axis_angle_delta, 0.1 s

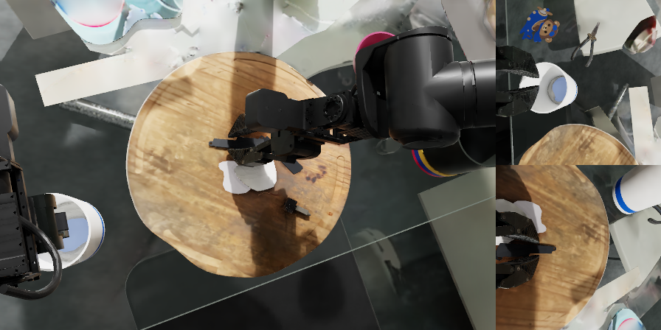R 303 -1 33, 16 50 -85, 94 -35 -3, 21. L 252 294 197, 1 10 -100, -11 -99 -10, 14. Camera 203 141 867, 7 -18 -98, -32 -94 15

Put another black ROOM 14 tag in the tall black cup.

right position: -0.1 0.0 -0.1; rotation: -0.65 0.76 0.00 0.4; gripper: 0.3
left position: 0.0 0.0 0.0
